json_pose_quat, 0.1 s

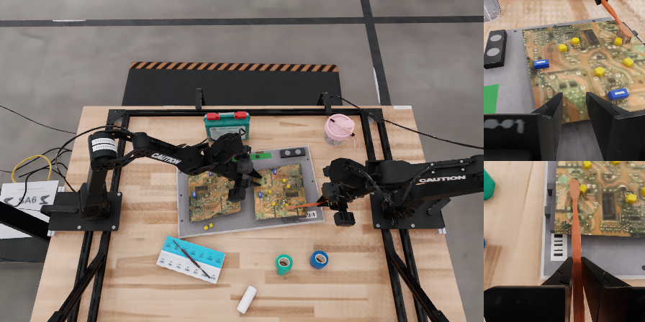R 8 -231 62, -6 54 -84, 99 10 -1, 8. L 89 -39 47, -10 -80 -59, -99 12 0, 22. Camera -295 6 1027, 42 1 -91, 0 -100 -1
{"right": {"position": [0.008, -0.231, 0.062], "rotation": [0.215, -0.643, -0.711, -0.188], "gripper": 0.008}, "left": {"position": [0.089, -0.039, 0.047], "rotation": [0.338, 0.590, -0.669, 0.299], "gripper": 0.022}}

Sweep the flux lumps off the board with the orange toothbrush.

{"right": {"position": [0.042, -0.227, 0.062], "rotation": [0.210, -0.641, -0.713, -0.192], "gripper": 0.000}, "left": {"position": [0.089, -0.036, 0.041], "rotation": [0.330, 0.597, -0.671, 0.290]}}
